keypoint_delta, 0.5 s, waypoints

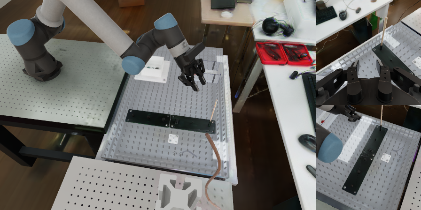R 171 605 588, 52 77 -37, -67 10 -74, 40. Camera 751, 0 78 62, 100 0 0

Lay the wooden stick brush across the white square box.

R512565393534459499561448490
